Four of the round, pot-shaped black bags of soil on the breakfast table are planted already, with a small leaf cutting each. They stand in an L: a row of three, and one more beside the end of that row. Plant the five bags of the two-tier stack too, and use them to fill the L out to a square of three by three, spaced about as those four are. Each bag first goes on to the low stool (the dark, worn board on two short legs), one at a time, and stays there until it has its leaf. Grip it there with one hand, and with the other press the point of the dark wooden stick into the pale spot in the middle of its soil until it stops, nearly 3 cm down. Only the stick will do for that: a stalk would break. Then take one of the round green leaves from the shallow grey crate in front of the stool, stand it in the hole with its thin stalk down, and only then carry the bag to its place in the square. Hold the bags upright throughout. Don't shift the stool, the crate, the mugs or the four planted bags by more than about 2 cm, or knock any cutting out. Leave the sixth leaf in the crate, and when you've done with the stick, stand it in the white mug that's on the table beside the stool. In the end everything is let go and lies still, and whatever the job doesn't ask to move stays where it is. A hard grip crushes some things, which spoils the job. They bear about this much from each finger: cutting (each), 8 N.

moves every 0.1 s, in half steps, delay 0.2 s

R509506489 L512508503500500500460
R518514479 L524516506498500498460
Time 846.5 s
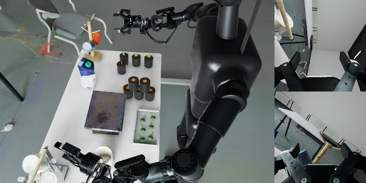C548 R460682558400500494495444582089e583660547 L424692355410503544494400494089e536662324

R542532455496500496500 L551534510491504491463
R561542435493500491500 L573546512483506487482
R577554414485496485500 L595562516464512475493
R583558410479496482500 L609568519449518464500e552434446
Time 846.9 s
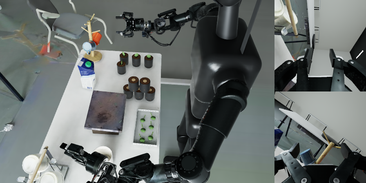C548 R466685551400500495495445583089e588659547 L431696357411508545491400498045e540660320

R586560408476500478500 L613562515439526461500e542422457
R588560407476500476500 L613560515437530459500
R586558405476500478500 L609560515437534459500
R586560406476502478500 L607556519439538461500
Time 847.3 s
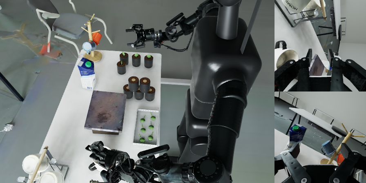C548 R482696533401512493489459590089e599655547 L453711361426548547468413538041e548649312

R586560405474502476500 L607556523441544461500
R584560404474502476500 L604558526445546462500
R580558404476504478500e557540460 L598560528447548462500
R580560404476506478500e565550445 L600564532451550460500
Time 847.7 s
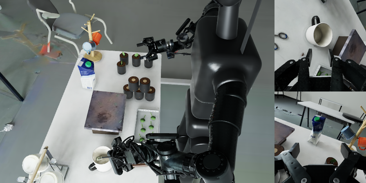C548 R499708514404526491485477596089e607655545 L477725364459585532463452580041e546641312

R576560406478508480500 L588562533461544465500
R570562405479508480500 L572556528466538471500e395460588
R551556418485506487500 L546550522477526484500
R532550430491504493500e542548423 L534548521487518493500
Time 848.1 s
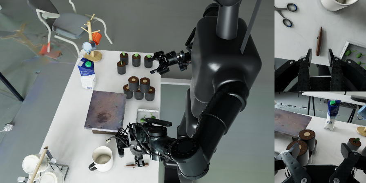C548 R515720495408539489486494599089e618664535 L499740367494599509483490598041e531641321

R514540455494502496500e538540429 L527542512494508494500
R502528476496504496500 L522532506498504496500e478500530
R497512492 L506516502e482490523
R498504496
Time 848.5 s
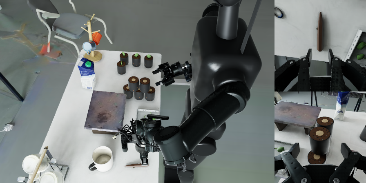C548 R520729483410543489488500599089e624672523 L506749370501600500493500600041e522642330

L496498504
hold
hold
hold
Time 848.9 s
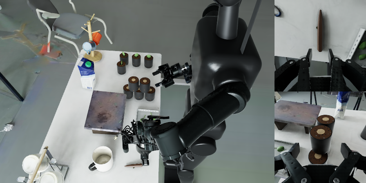C548 R520730482410543489488500599089e624674521 L506750370501600500494500600041e520641333

hold
R490508499 L500518500
R478516498 L500534498
R460528495 L502548494
R446536494e475546462 L502554496e481520537
R448530496e477542462 L504546496e479512538
R456522499 L498530500
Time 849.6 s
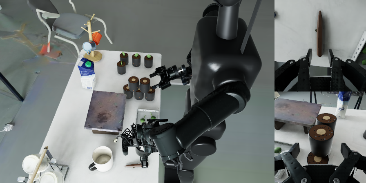C548 R515735481411543489488500599089e620678519 L506757370501600501493499600041e519644335

R466516497 L498516502
R472510496 L502510498
R486506499 L502508498
R494500500 L500508498e491496517
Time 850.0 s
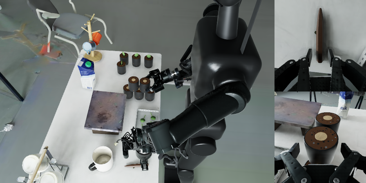C548 R506739480410543489488500599089e616684515 L506762370501600500494500600041e517647340

L502506498e488494519
L496504500
Re507502491
Re507502491
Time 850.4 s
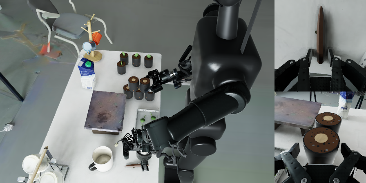C548 R505740480410543489488500599089e615685514 L506764370501600500494500600041e516646342

hold
hold
hold
L498504498
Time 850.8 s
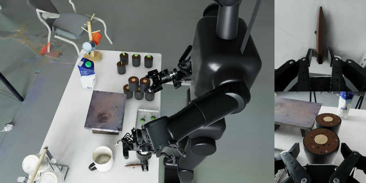C548 R505740480410543489488500599089e615685513 L506764370501600500494500600042e516646342

L498506498
L498506498
L498506498e495500512
L498506498e495500512
L498506498
L498506498
L498506498
L498506498
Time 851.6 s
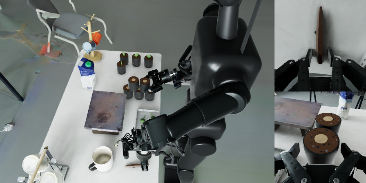C548 R505740480410543489488500599089e615685513 L506764370501600500494500600042e515645343

L498506498
L498506498
L498506498
L498506498
L498506498
L498506498
L498506498
R500502500 L498498498
R500502502 L498492498
R500502502500500500493 L498492498500500500493
R500500502500500500493 L500496498498500500493
R500500500500500500485 L500500496498500500485
R500500500500500500485 L502500498500500500485
R500500500500500500485 L502500500500500500485
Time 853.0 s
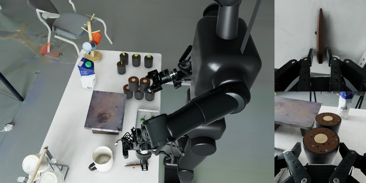C548 R505740480410543489488500599081e615685513 L506763370501600500494500600033e515645343

R500500500500500500485 L502500498500502500486
R500500500500500500485 L500500498500500500488
R500500500500500500485 L500500498500500500489
R500500500500500500493 L500500498500500500493
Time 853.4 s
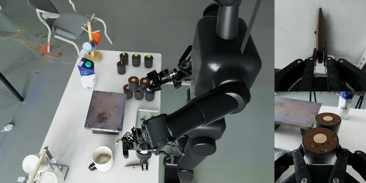C548 R505740480410543489488500599063e615685513 L506763370501600500494500600018e515645343

R500500500500500500493 L500500498500500500493
R500500500500500500493 L500500500500500500493
hold
hold
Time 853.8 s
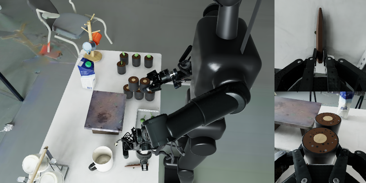C548 R505740480410543489488500599063e615685513 L506763370501600500494500600018e515644343

hold
R500488500 L500484500
R500474500 L500468500
R508454495 L494442506502498500490
R517442489500498502490 L491424513502494502490
R515444467500492504490 L477414534511478511490e509432483
R508452450500490504490 L470414550521466518490e516436475
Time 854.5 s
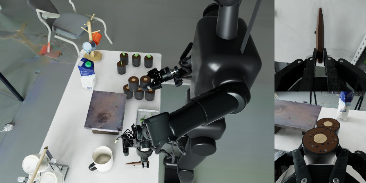C548 R506734479411543489488500599063e617684514 L506755371501600500493500600018e516638340

R488458427498480504490e487514487 L465414555536448525490
R467458409498472506490e463528491 L465414561550432526490
R440460397497466510490 L469418560559426519490
R427464386497460510490 L469420562565428513490
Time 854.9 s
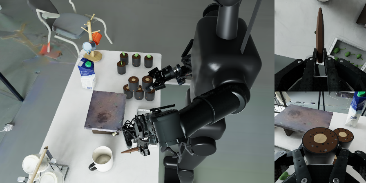C548 R507726468412543479476501597063e616684514 L500738382485597519465477591018e520629333

R417476389497460510490 L471424560572432506490
R410480393495460510490 L471428560576436500490
R405492404495462508490 L471432558579444490490
R403500412495464510490e352496488 L473434562583452487490
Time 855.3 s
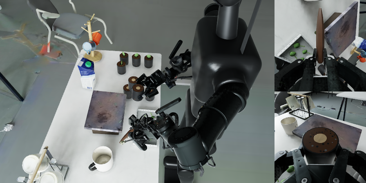C548 R493722445420538454450501587063e596691513 L493720397459577550433438541018e531632321

R407512434497474508490e369486484 L469436564586458483490
R413520453502482506490 L471440568588466477490
R438528471500490502490 L468442570588476475490
R459532483 L470444570586484475490e498588524
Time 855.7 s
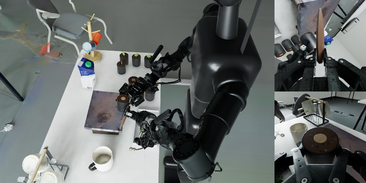C548 R475724430431533436432501573063e571692510 L486704411444542571423441475018e535641318

R481530490 L471452568568492477490e496580530
R491524491e476490494 L473462566554498480490
R497516490e478490500 L473476558533500489490
R496514496 L476494550519500493490
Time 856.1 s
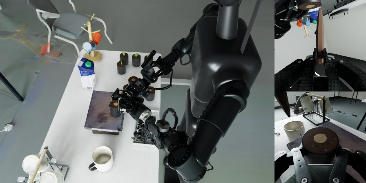C548 R468731427433533434430501572063e562690504 L479692424440509580421478443018e533655323

R496508500 L485508533508500499490
R500508500 L493516517
R502508500 L498514506
R502508500e494496506 L500508504
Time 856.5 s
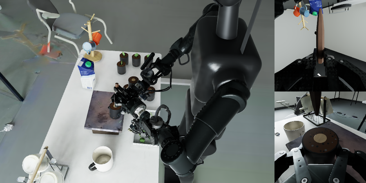C548 R467732426433531433430500571063e559689504 L475691432440501580420488441017e530662329

R502508500e494496506 L502502504
R502508500
R502508502
R502508502
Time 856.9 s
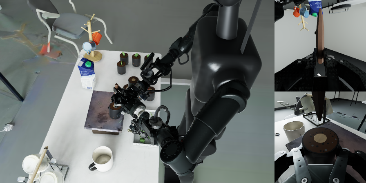C548 R467732426432531433430500571063e559689505 L474693432440501580421488440017e530663330

R502508502
R502508502
R502508502
R502508502
R502508502
R502508502
R502508502
R504506502 L498510498
R504506502 L496518496
R502506502 L494528496
R502504502 L494530496
R502504502e489492509 L496534498
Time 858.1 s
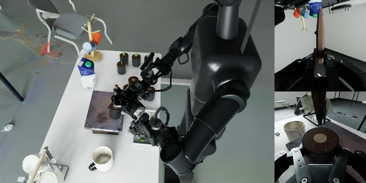C548 R467732426433532433430500571063e558688505 L474695432440501580420488441017e530664331

R502504500e487490509 L496532498
R502504500 L498532498
R502504500 L498534498
R502504500 L498534496
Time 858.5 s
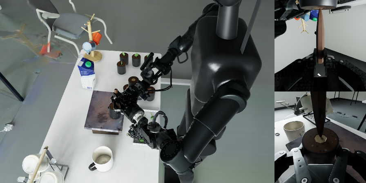C548 R467732426432532433430501571063e557687506 L473701432440501580420488441017e530667333

R502504500 L496530496
R502504500 L496524496
R502504500e489492507 L496522496
R502504500e489492507 L496514496
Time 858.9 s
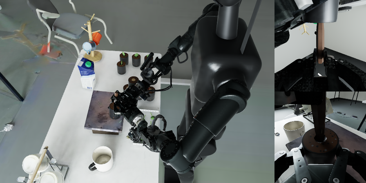C548 R467732426432532433430501571063e557687506 L473706432441500581420488441017e531670335

R502504500 L496510496
R502504500 L496510496
R502504500 L496510496
R502504500 L496510496
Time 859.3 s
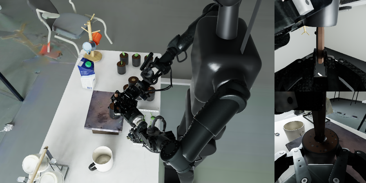C548 R467732426432532433430501571063e556686507 L473707432441499581420488441018e531670336

R502504500 L496510496
R502504500 L496510496
R502504500 L496510496
R502504500 L496510496
R502504500 L496510494
R502504500 L496510494
R502504500 L496510496
R502504500 L496510496
R502504500 L498494496
R502504500 L500478498
R502504500 L502448498
R502504502 L504424500
R502504502 L509438487498500500490
R502504502 L514462471496500500490
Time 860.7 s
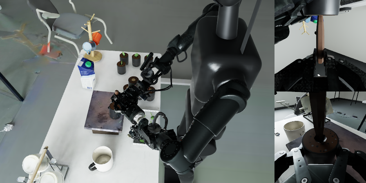C548 R467732426432532433430501571063e556686507 L474701432440502580420488441018e531667333

R502502502e489490507 L522502448480498498490
R502500502e487488509 L529528432466498499490
L535552416442502495490
L536566407422504494490
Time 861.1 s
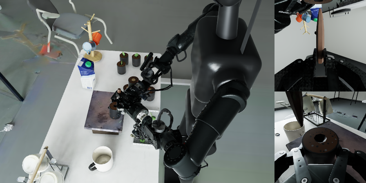C548 R467732426432532433430501571063e555685507 L478697426441510580420484443018e532658325

L536568403412512491490e521420464
L538574403409520487490e507434483
L536578405411528483490
L535582411416534477490
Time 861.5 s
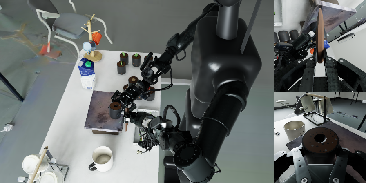C548 R467732426433532433430501571063e554685508 L488713407449557565414463466018e535644318

L528584420424538472490
Re490492503 L526586430430540466490
Re488490503 L519584441444536467490
L516582455456532470490e432504593
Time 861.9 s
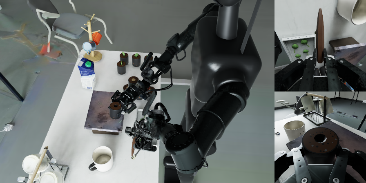C548 R467732426433532433430501571063e554685508 L497733388479594527404475511017e528638324

L513584469473522482490e452522578
L505582482485514491490
L505572492494506494490
L504560498
